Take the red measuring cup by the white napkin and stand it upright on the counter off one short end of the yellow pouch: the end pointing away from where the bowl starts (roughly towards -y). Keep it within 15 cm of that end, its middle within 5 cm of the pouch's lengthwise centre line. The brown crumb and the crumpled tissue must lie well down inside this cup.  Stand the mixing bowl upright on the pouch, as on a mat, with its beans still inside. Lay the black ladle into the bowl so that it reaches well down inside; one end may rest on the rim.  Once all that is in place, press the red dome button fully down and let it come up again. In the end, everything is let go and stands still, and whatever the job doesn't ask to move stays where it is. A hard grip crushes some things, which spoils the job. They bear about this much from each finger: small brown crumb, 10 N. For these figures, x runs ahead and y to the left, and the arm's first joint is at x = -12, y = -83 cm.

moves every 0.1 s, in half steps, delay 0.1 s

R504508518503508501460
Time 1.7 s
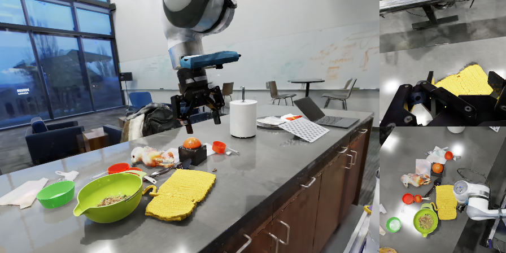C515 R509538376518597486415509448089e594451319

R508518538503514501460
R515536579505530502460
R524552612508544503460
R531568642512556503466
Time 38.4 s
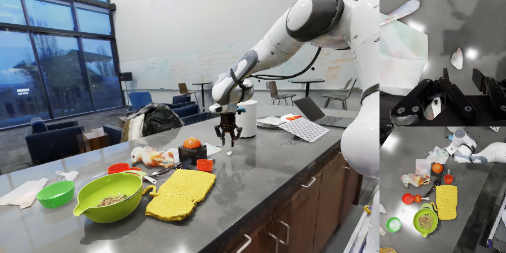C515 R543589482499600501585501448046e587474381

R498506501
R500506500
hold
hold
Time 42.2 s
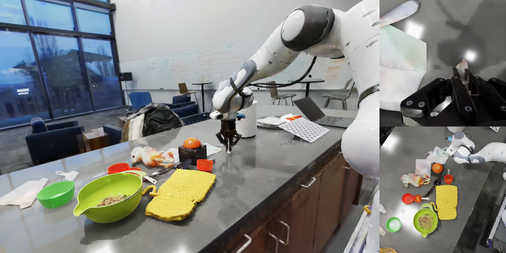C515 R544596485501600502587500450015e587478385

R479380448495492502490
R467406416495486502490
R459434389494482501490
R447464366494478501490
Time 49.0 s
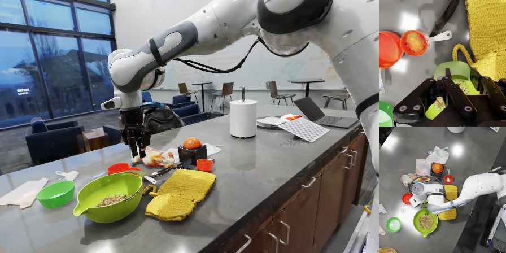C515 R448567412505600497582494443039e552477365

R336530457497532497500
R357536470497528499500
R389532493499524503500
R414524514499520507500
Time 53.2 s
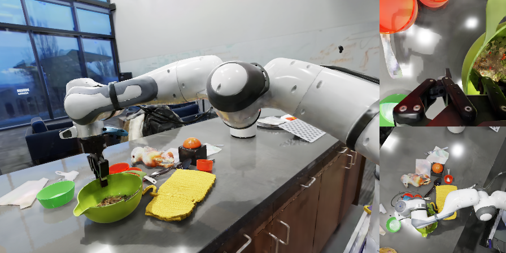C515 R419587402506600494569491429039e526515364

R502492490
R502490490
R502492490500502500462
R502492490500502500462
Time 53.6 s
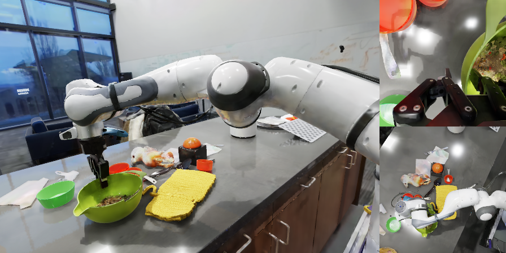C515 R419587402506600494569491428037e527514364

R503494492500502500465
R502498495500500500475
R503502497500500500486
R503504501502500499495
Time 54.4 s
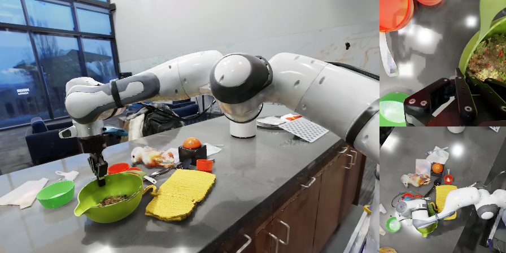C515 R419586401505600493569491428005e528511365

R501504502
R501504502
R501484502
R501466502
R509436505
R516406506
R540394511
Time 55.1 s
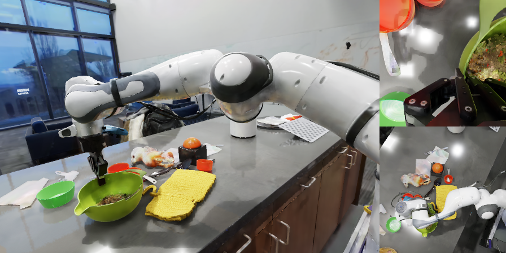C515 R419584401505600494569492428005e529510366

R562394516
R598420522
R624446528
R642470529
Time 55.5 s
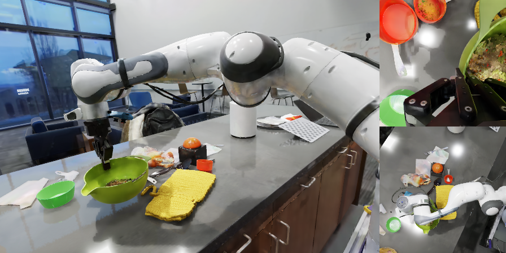C515 R426572405505600495569493427005e536499368

R652482526
R657486524
R657484522
R652482522
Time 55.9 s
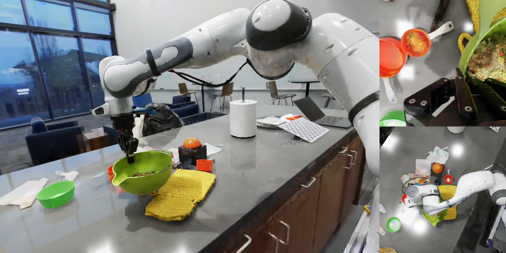C515 R446572412506600494567491427005e552484373

R648480523
R632486522
R618490519e568426446
R585504513500496504495e543448454
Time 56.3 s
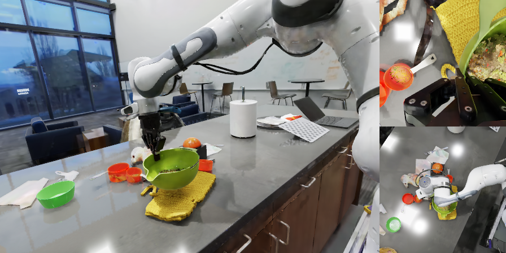C515 R468574418508600494567490427005e565473372

R555512506500496504495
R525516502501496506495
R504518500499496507495
R492510501499498507495
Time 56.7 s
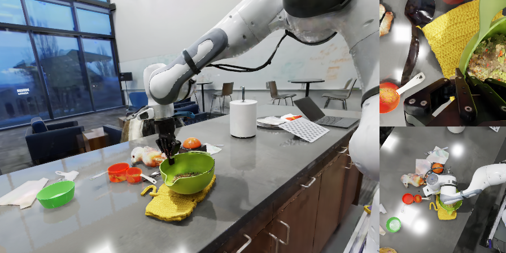C515 R478580419509599494568490427005e570468369

R487502506499498507495
R485500507498498505495
R485504507498498505495
R485502507498498505495
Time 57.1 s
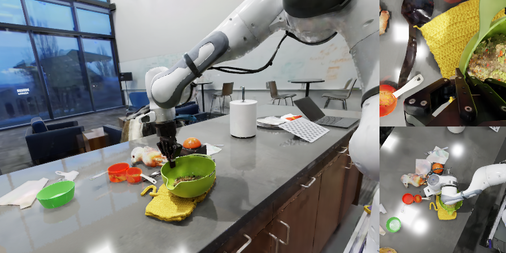C515 R479582418508599494568490427005e570469369

R485502507498498505495
R485502507498498505495
R485502507498498505495
R485502507498498505495
R485500507
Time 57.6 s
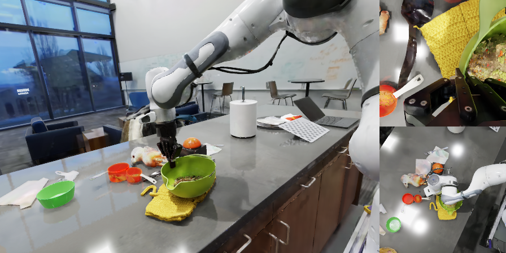C515 R479582418508600494568490427005e570469369

R485500505
R486498504
R486496504
R486496504
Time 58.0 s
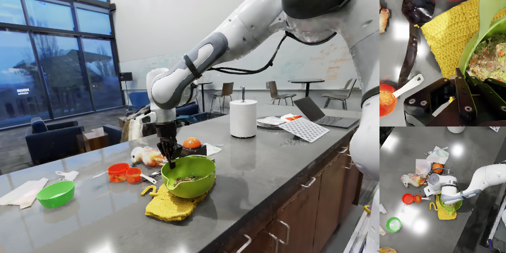C515 R479582418507600493569490428005e570469369

R489496505
R489496505
R493496503
R494498501
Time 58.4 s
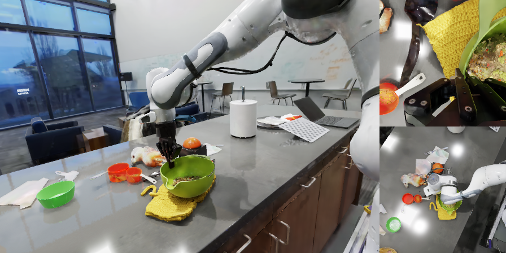C515 R478582419506600494569491428005e569469369

hold
hold
hold
R503498497
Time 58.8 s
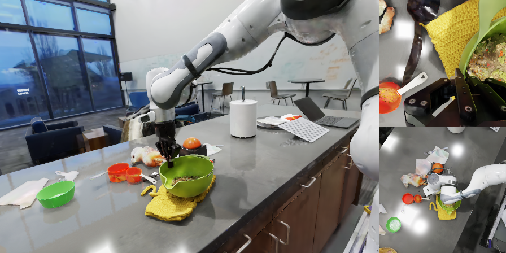C515 R477582419505600494569492428005e569469369

R503498497
R503498497
R503498497
R503498497
R503498497
R503498497499500498537
R503498497499500498537
R503498497499500498535
R505498498501500497525
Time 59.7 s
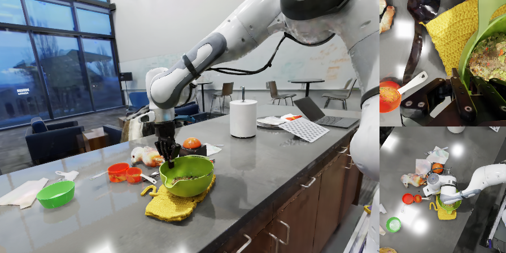C515 R476582419505600493569492428022e569469369

R506498499501500497516
R507498501502500499507
R505498502
R505498502
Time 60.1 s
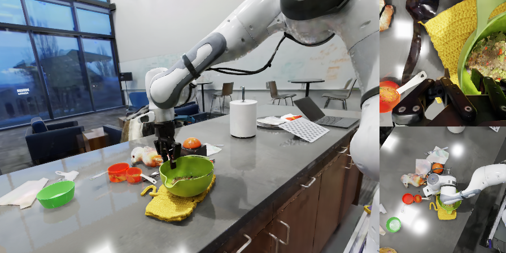C515 R476582419505600493569491428042e569469369

R505498502
R505498502
R505498502
R505498502
R505498502
R503482503
R503466503
R502444504
R500428504
R486430524498510501492
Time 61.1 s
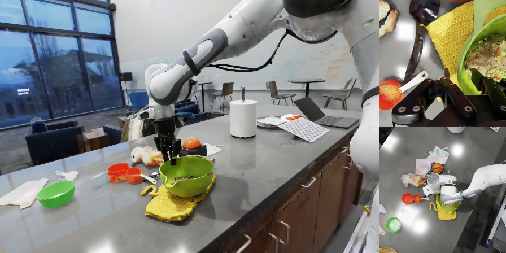C515 R477578420506600495569492428042e570468368

R474438545496520502492
R457464576496538502494
R443488598495550502500
R438522598493548503500
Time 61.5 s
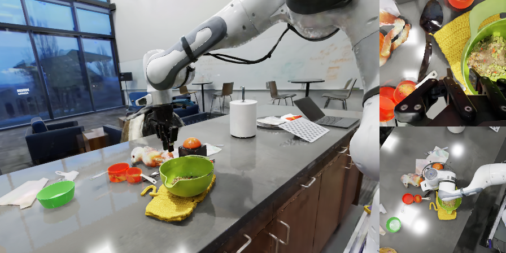C515 R475567427505600497560494420034e570468367

R440548591493544503500
R451576566495532502500
R463588545496522500500
R473588523497512499500
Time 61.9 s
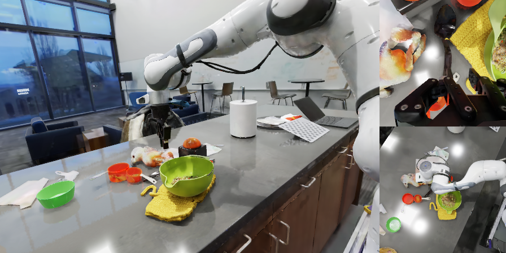C515 R470571438502600494541493409034e565476375

R478580514
R481556511
R483536512
R485522511
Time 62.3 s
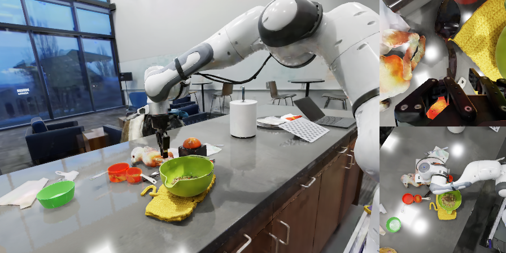C515 R469580439503600492538491408034e563481379

R488516512
R488514512
R488514512
R489514509
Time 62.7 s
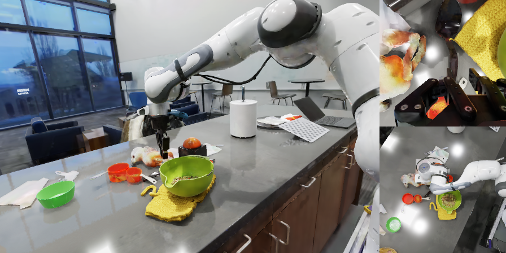C515 R469581439502600492538492408034e562481379

R490512507
R494508505
R497504503
hold
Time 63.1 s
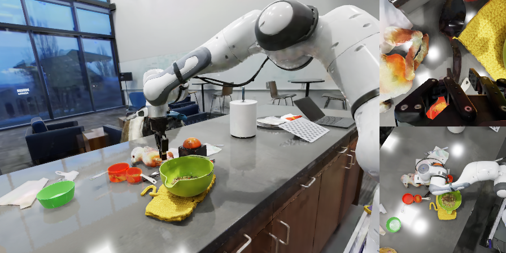C515 R467582440502600493538493408034e561483379

hold
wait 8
R506518493
R509538490500498500500
R512556488
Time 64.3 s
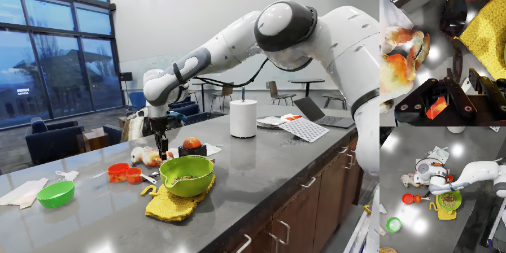C515 R467583440502600493538493408034e561483380

R513568490500496500500
R510568493
R509562496
R505550498
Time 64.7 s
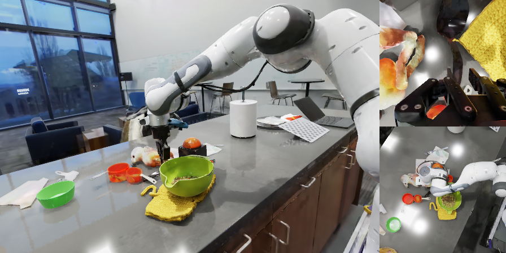C515 R468591439503600493539492408034e561485381

R504538498
R502524499
R502512499
R501506502
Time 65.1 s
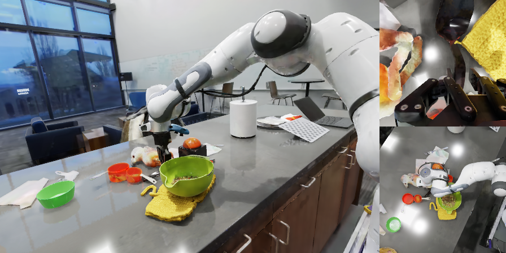C515 R469597438503600492540492409034e560486382

R501504502
R503504501503502501466
R503504501503502501466
R503504501502502499470
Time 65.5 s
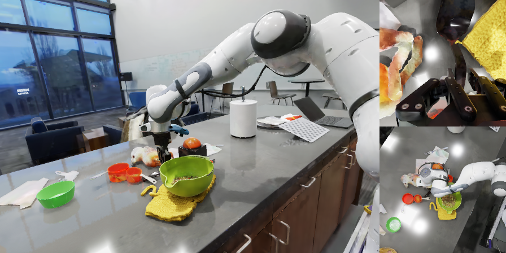C515 R468597438502600493540492409026e560486382

R504502498502500499480
R504502498502500499481
R504502498500500500481
R504502498500500500481
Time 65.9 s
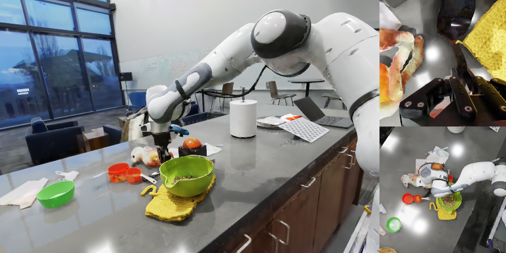C515 R468597439502600493539493408020e560486382

R504502498
R504502498
R504502498
R504502498
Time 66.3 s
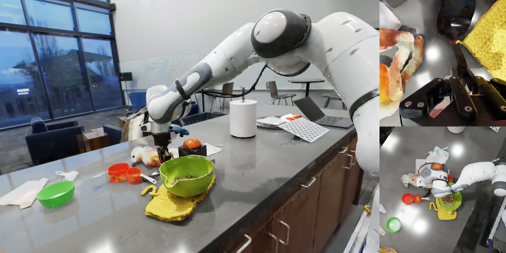C515 R468597439502600494539494408020e560486382

R506496504501500493490
R507490510503500488490
R510482517505500482490
R510476522505500478490
R504468523506500480490
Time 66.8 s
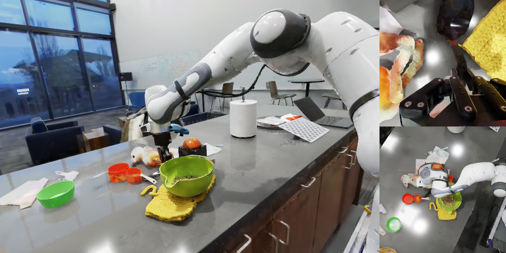C515 R470597439506600496539493408020e559486381

R495462524505500482490
R491450519503500488490
R488442516501502493490
R489422514
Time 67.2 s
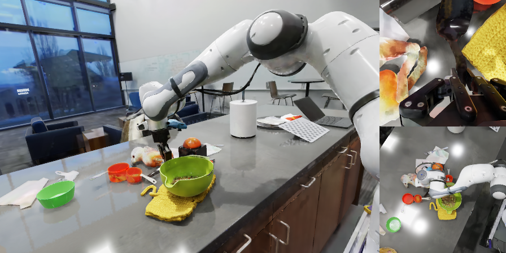C515 R472593441514599499539493408019e557486380

R491404510
R494370501
R493344490496498502490
R496346462491498510490
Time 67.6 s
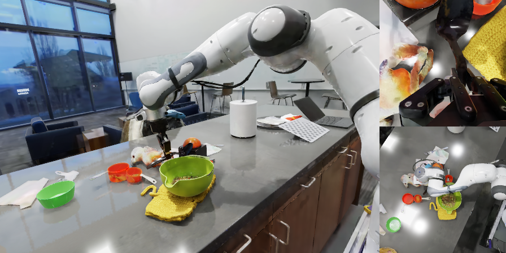C515 R472581444516599501537495407019e557484378

R503356437487496519490
R518392404482496532490
R535424377480496539490
R549456351481496550490
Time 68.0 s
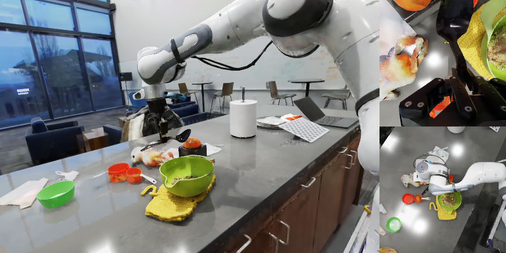C515 R470562437505600496537495407019e564474371

R561476333483496556490
R569494331487496554490
R576508337492498550490
R567526371497498538490
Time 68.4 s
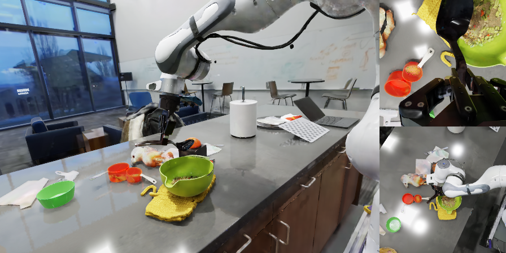C515 R474559414475595482539493408019e577459354

R552534405502498530490
R531542438507498521490
R512548458506496517490
R495548474503494512490
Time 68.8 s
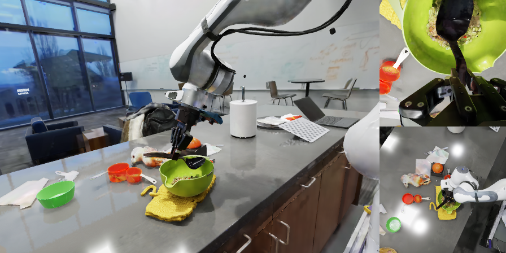C515 R483567400462591481538496408019e580453336

R484548483502494510490
R474538490502494510490
R466532493500494511490
R464522494500492509490
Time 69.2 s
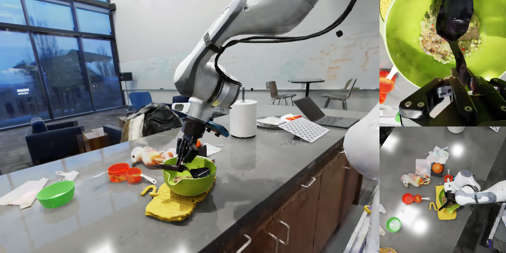C515 R486576398461591483537498407019e579453337

R464514494500492509490
R469506494500492509490
R472502495499492507490
R473498494499492507490
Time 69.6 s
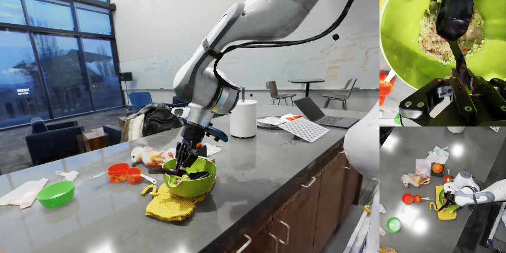C515 R485579398460590483537499407019e579454340

R473498494499492507490
R473498494499492507490
R473498494499492507490
R476496495499494507490
R479496496498496505490
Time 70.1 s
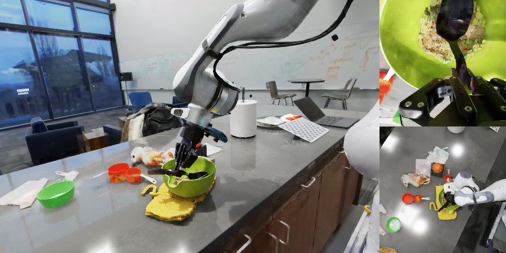C515 R484579397460590482539499408019e579454340

R484494498
R489492500
R493490503
R497490503
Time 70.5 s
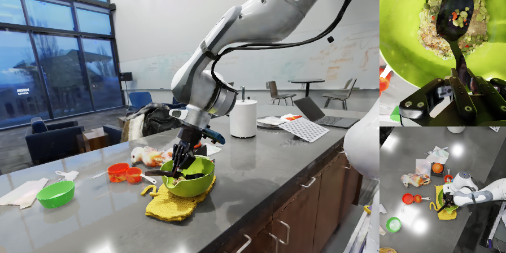C515 R482579397459589480541499409019e579454343

R499492503
R503494501
R504496500
R504496498
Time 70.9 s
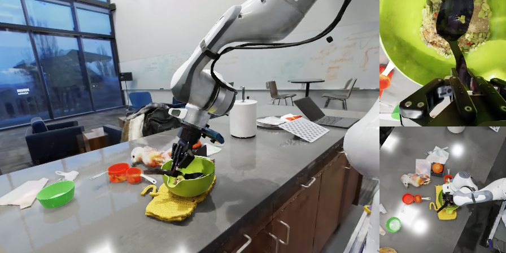C515 R481578397458589481541500409019e579455343

R504496498
R504496498
R504498498
R504498498
R504498498
R503500497
R503500497
R503502497
R503502497
R504502498
hold
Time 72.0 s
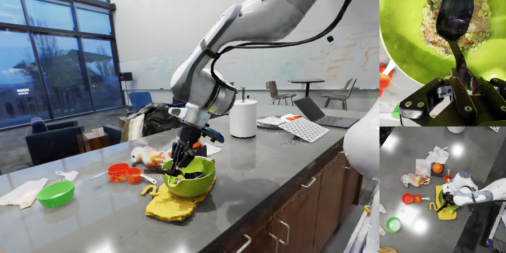C515 R482578397458589481541500409019e579454342

hold
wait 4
R500500500500500500515
R500500500500500500515
R500500500500500500515
